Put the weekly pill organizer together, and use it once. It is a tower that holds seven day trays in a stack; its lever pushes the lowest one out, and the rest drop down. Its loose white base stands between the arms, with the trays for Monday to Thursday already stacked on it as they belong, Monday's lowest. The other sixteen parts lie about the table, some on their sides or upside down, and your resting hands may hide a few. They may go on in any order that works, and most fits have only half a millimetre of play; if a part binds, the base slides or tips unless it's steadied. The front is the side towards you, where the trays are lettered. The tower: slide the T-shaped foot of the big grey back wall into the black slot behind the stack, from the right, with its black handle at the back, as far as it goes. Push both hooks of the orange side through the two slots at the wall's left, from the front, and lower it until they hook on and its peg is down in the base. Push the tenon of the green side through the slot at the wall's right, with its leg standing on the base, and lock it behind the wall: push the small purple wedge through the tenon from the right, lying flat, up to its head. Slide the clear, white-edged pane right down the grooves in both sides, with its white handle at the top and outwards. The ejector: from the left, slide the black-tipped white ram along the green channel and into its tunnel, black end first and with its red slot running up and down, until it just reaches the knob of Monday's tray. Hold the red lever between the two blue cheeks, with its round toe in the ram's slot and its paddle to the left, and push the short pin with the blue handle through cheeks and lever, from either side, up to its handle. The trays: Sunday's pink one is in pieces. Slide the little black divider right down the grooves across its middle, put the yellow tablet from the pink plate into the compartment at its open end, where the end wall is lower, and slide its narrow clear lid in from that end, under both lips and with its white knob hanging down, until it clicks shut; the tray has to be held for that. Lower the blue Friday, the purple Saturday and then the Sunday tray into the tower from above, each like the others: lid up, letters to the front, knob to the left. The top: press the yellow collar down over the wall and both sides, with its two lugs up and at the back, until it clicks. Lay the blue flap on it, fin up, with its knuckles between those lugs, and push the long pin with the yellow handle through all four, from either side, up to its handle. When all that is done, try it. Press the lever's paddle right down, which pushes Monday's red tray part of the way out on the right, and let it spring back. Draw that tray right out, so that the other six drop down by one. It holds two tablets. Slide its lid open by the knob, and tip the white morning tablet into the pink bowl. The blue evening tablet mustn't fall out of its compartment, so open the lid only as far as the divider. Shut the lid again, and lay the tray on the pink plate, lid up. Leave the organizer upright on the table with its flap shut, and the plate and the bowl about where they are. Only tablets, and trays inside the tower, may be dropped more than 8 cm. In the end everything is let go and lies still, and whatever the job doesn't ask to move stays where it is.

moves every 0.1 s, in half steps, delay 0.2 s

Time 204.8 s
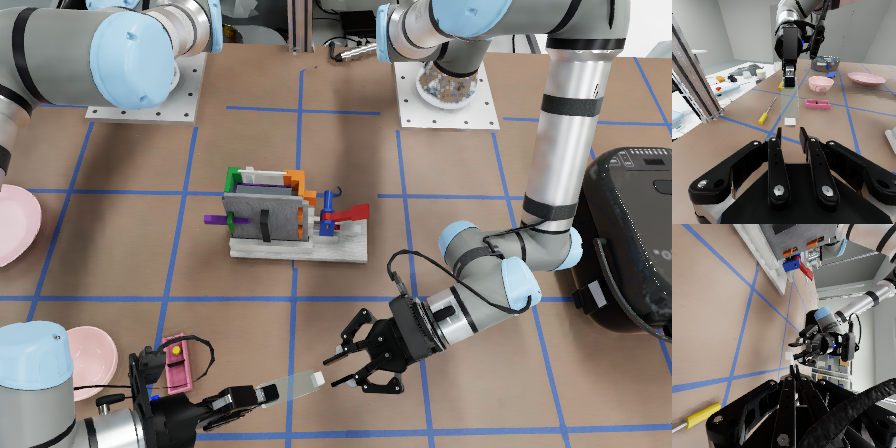C562 R491667269583543535539410516003 L511677276416542465461500592031

L483508493
L490504497500502500468
L495502497500502500468
L497500498500502500468
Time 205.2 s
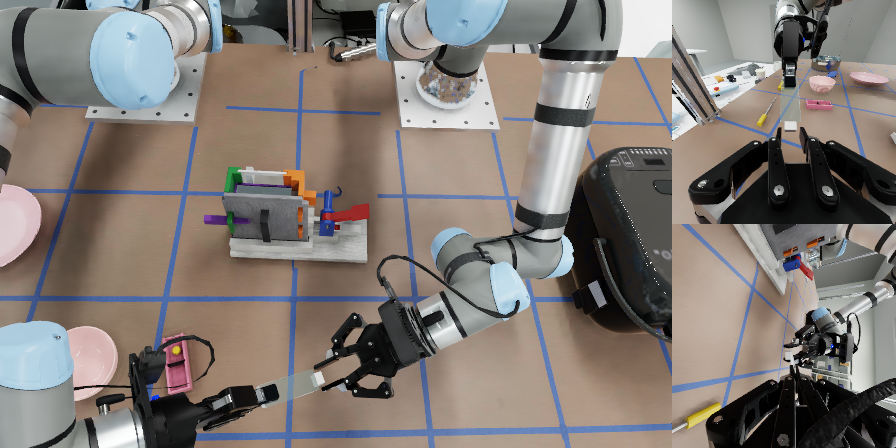C562 R491668269583543535539410516003 L508679274416542465461500592031

hold
L498500499500500500478
L498500499500500500482
L499500502500500500482
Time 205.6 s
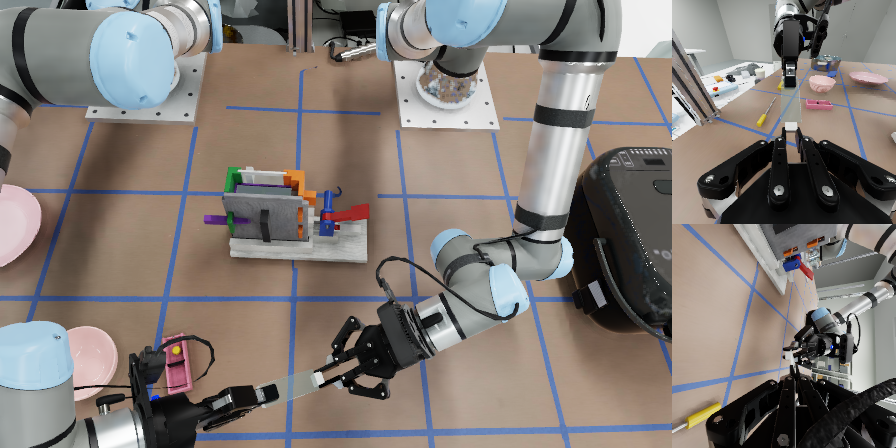C562 R491668269583543535539410516003 L507679274416542466462500592017

L499500502500500500482
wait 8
R502500501500500500514
R500500500500500500514
R500500500500500500514
R500500500500500500514
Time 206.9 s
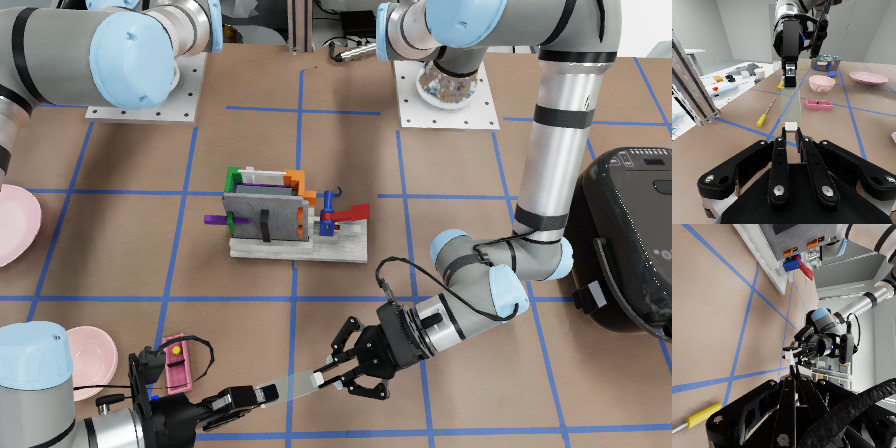C562 R491668269583543535539410516003 L507679274416542466462500592017

R500500500500500500508
hold
hold
hold
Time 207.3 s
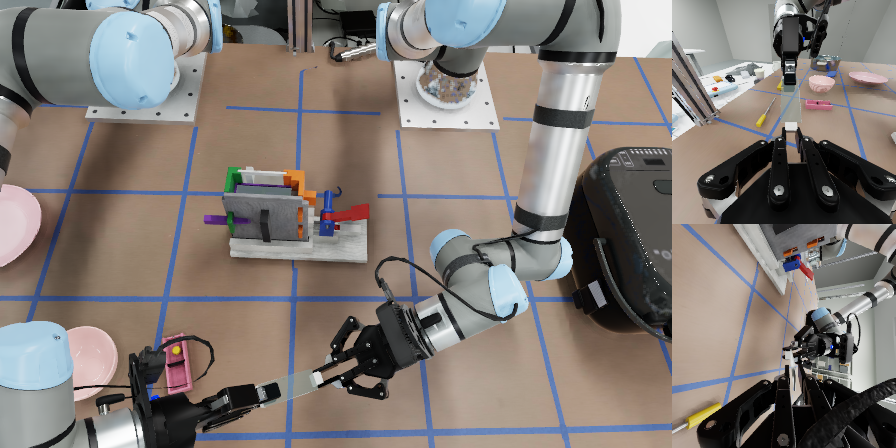C562 R491668269583543535539410516017 L507679274416542466462500592017

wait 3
R483490493
R467482486
R435474477501498507539
R405474470503496515539
R391504482506488542539 L518496508499508493490
R385534497510482568539 L537494516499516486490
R383562512512478589530 L572488531500530475490
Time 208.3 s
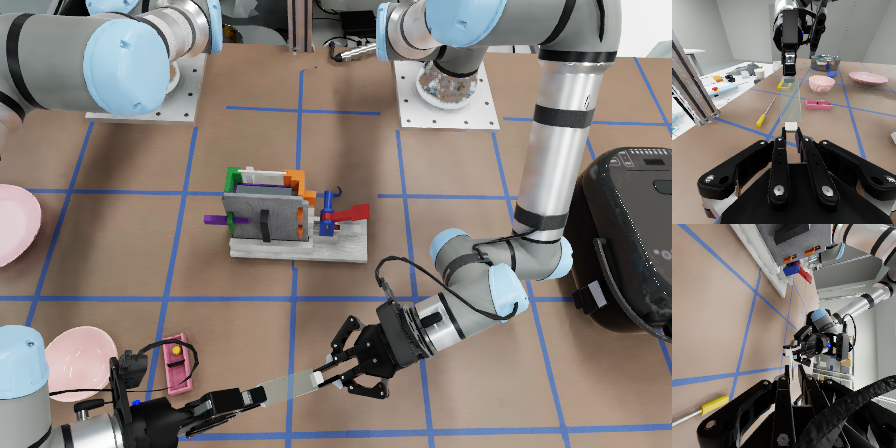C562 R485665267582545536542411516022 L507679274416542466462500592017

R410556514509482574515 L569490532500530475490
R412566517507482582500 L595486547500542468490
R410570521506482588500 L620478560501554462490
R402580523504480599500 L645474572502568455490
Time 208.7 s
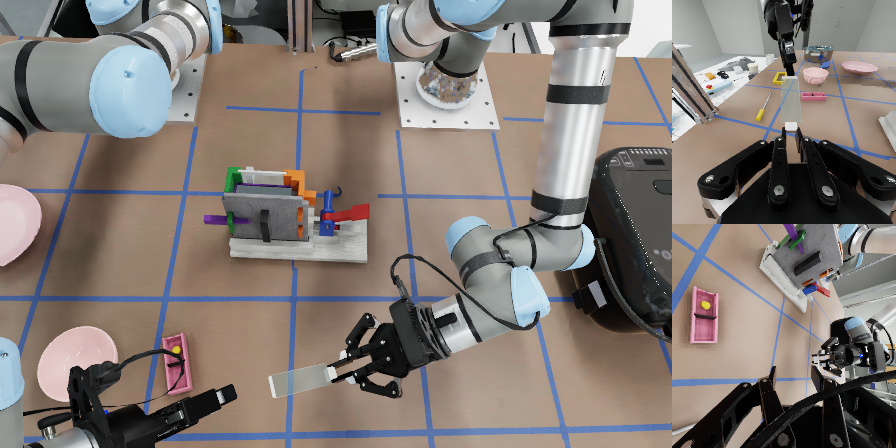C562 R472670267562565544565426517056 L514678277417549473471502596017

R399582526501480604500 L661470581503576454490
R398582523499482605500 L667466587505582455490
R407572519496484594500 L656466583505578462490
R418562516494486584500 L639466575506572469490
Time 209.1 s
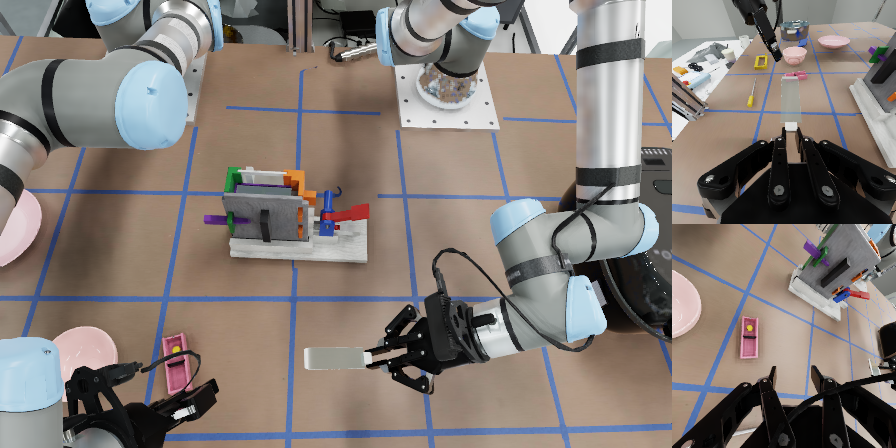C562 R461679271529582550587456522056 L529677283423564493495505600017

R436550512495488566500 L608472561504556477490
R451536509495492550500 L585478545505544482490
R468520505496494532500 L556490531504528489490
R480512503496496519500 L534496517504518493490
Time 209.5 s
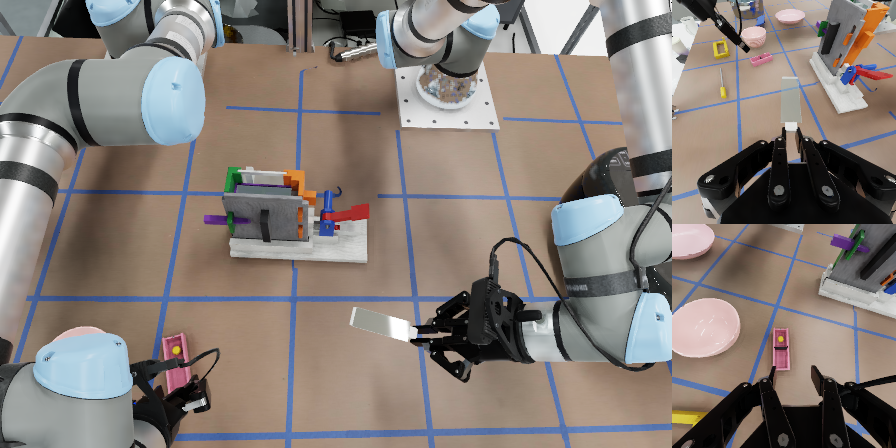C562 R451687273495587550595489528056 L546673292435574515525502597017

R490506501499498511500 L517500510502510497490
R496502500 L509502505
L503502502
hold
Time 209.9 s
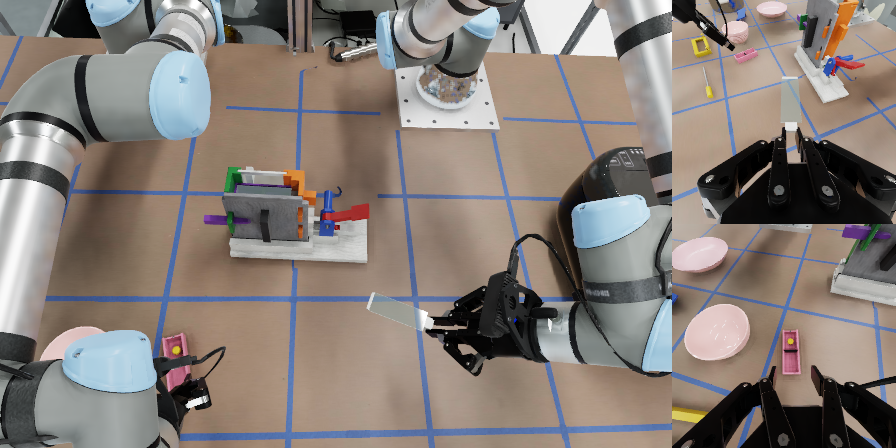C562 R448689273485586548595500530056 L552671295439576522534499594017

hold
hold
hold
hold
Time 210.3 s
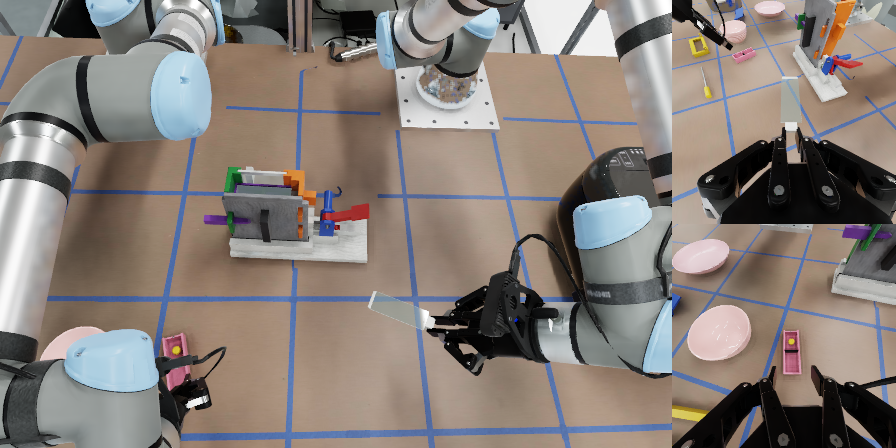C562 R447689273484586548595501530056 L552672295440577523535499594017

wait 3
R497516510
R495532518
R492550527
R489560535
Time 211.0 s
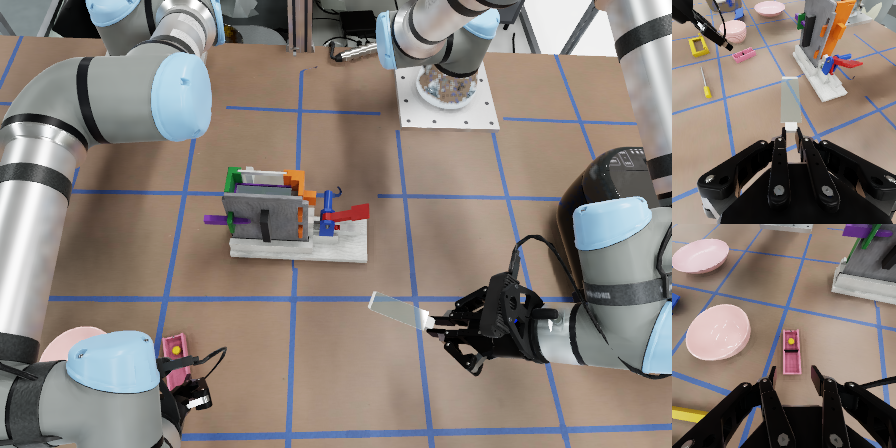C562 R447690274484586548595501530056 L552672295440576523535499594017

R488560534
R489556533
R491542525
R492528518
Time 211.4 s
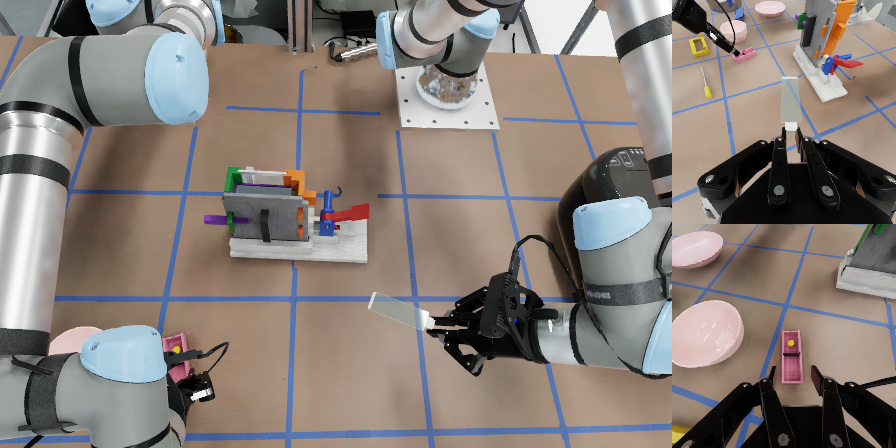C562 R447697277484586548595500530056 L552672295440576523534499594017

R494516510498500499494
R494508506498500499494
R496502503498500499460
R497498501498500499460
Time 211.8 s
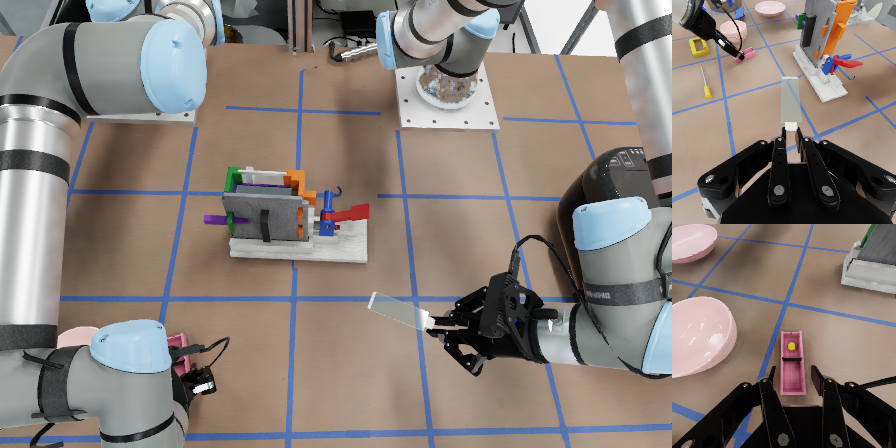C562 R446702280484586548595500530056 L552672295440576523534499594017

R498496499500500500460
R498496499500500500460
R498496499500500500460
R498496499500500500464
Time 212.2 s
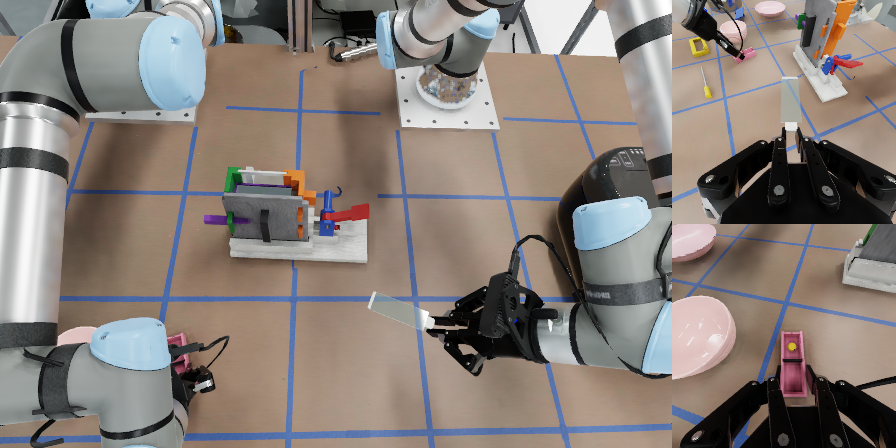C562 R446702280485586548595500530038 L552672295440576523534499594017

R498498499500500500464
R500498500500500500464
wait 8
R500482500 L491504500
R500464500 L482506499
R513434505495514502490 L470508500
R528408511489526503490 L462512499
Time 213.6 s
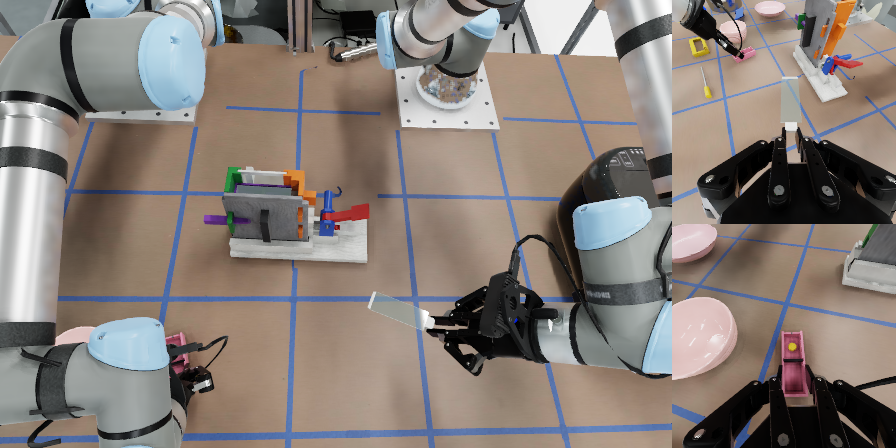C562 R445701280485586548595500530036 L552672295440576523535499594017

R565410527479562504490 L459512500
R596418545471592507490 L462512499
R623430555470618504490 L470510500
R639440562473636503490 L479508500
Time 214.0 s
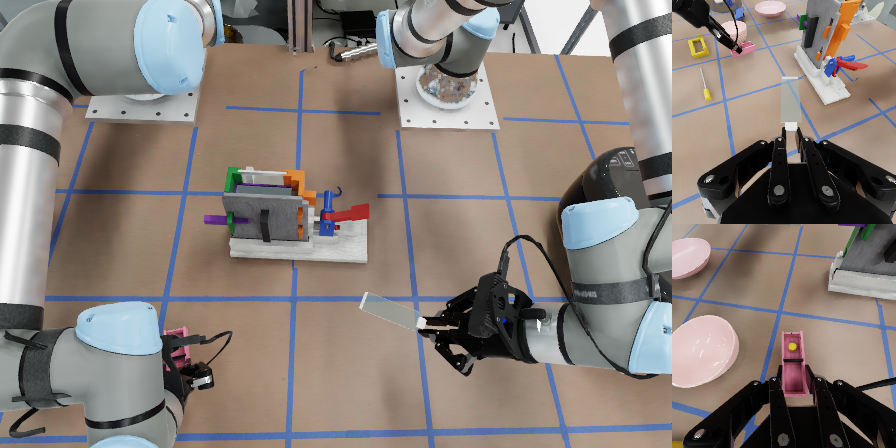C562 R449692281489588546598502519036 L548673295440577523535499594017

R648444567479646497490 L488506500
R652446569485650494490 L493506501
R652446569491652488490 L497504501
R652446569494652485490
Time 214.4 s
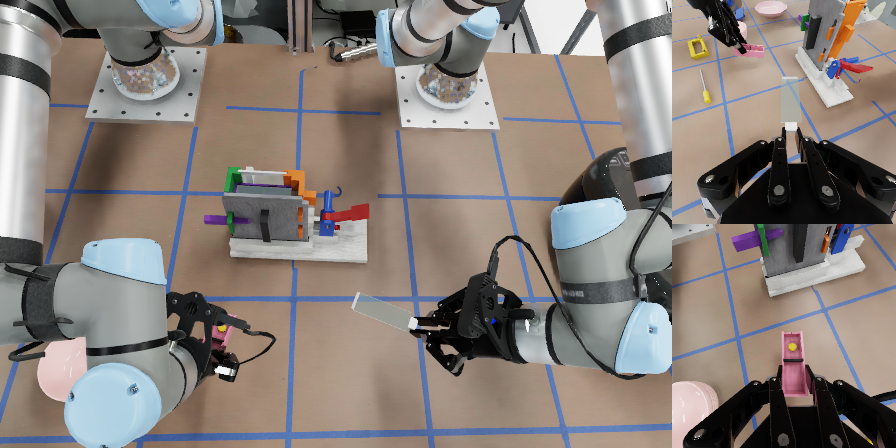C562 R464685288509593535594503466036 L545673295440577523535499594017

R645448568502646480490
R638450564506638476490
R622456557512620475490
R605462550513602473490
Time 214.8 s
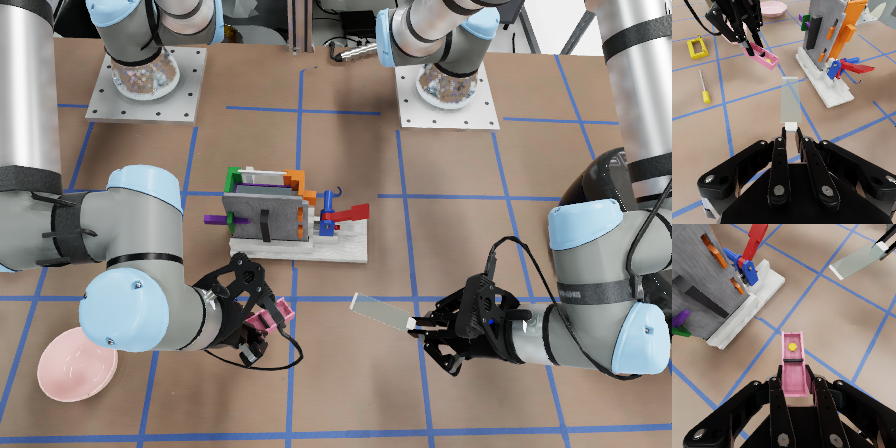C562 R483678296531593518555497417036 L545674295440576523534499594017

R583470540513578477490
R563476531511560481490
R541484521508538486490
R524492514505524491490
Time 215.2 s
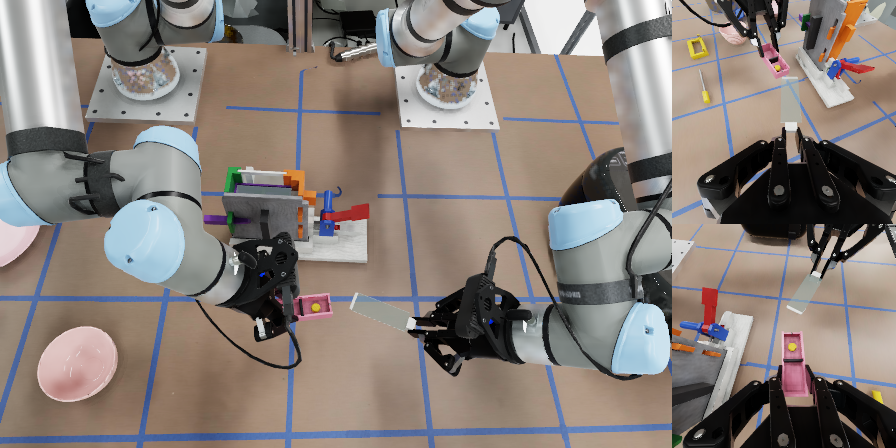C562 R496673302546589504513498401036 L545674295440576523534499594017

R514496508503512495490
R507498504501506498490
R503500502
hold
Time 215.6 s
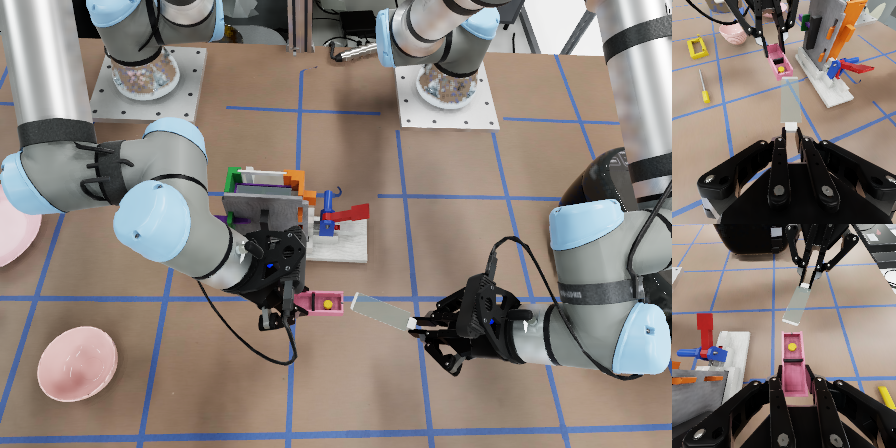C562 R500672304550587500500500400036 L545674295440576523534499594017

hold
hold
hold
hold
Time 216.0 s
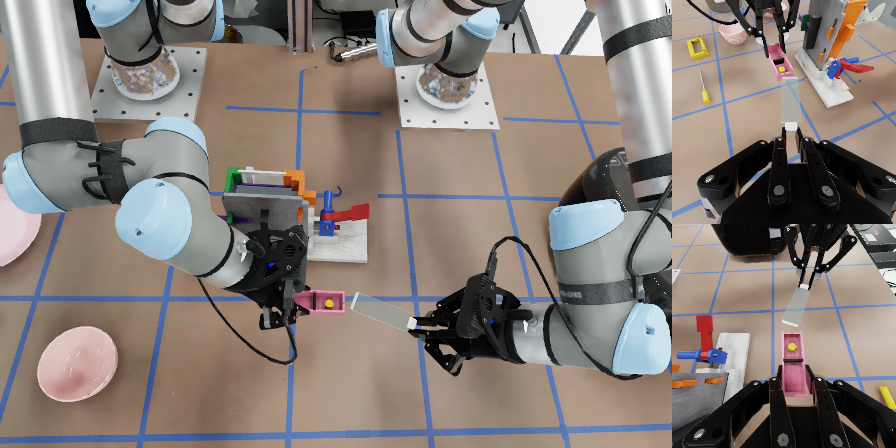C562 R500672304550587500499500400036 L545674295440576523534499594017

L493498501
L486496504499498502490
L482498504
L478500506
L481506505
L486510504
L493510508500490500490
L497508510500482500490
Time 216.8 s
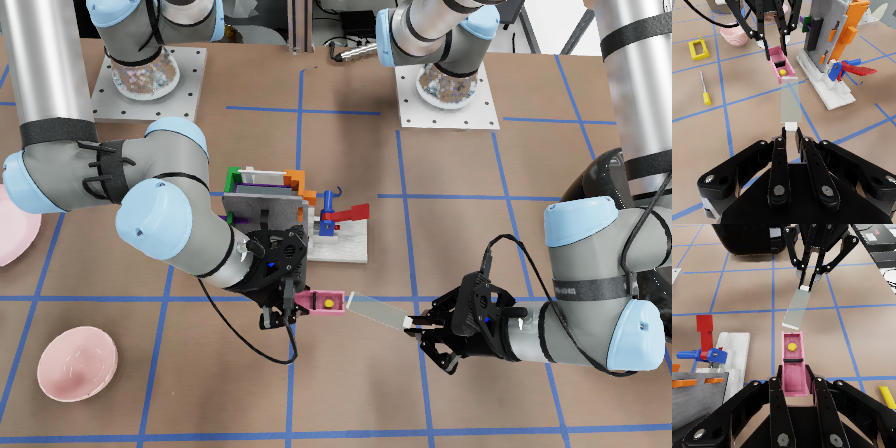C562 R500672304550587500500500400036 L543674295439576522534500594017

L500506516500474500490
L504502518500470500490
L503502523500468500490
L501502526500466500490
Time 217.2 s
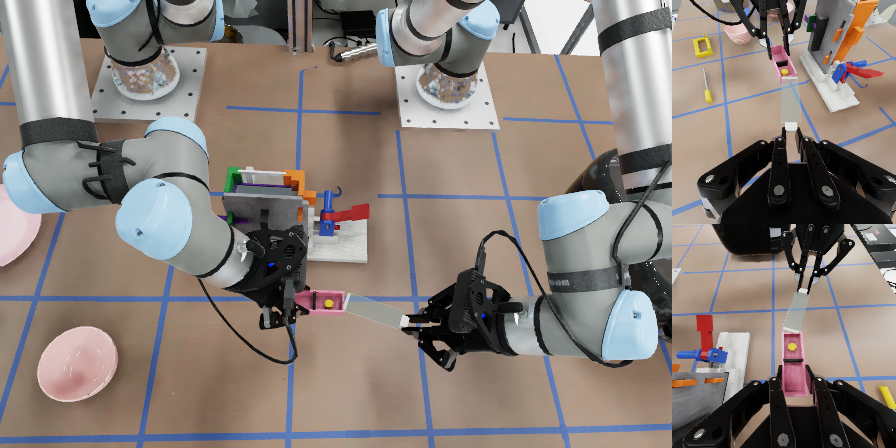C562 R500672304550587500500500400036 L542675296438576518528500596017

L500502528500466500490
L498502529500466500490
L497500530502468501490
L495500529502470501490
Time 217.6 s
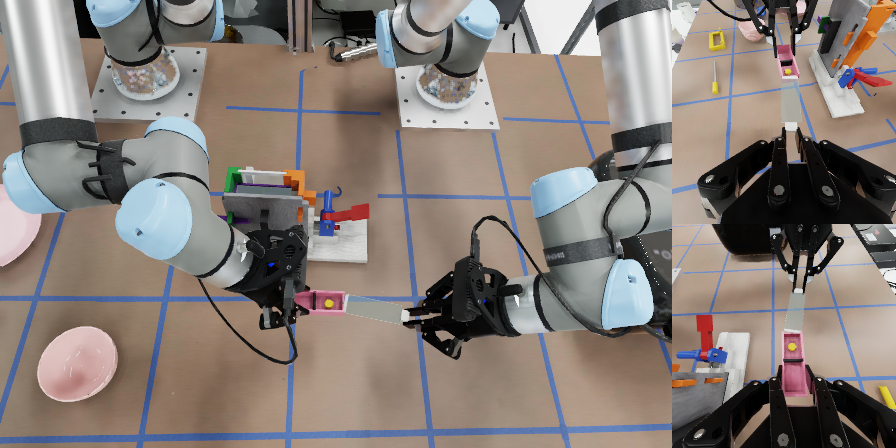C562 R500672304550587500500500400036 L543675299436577510515500599017

L492498523501478503490
L488498516499484502490
L491498511500490500490
L493500508
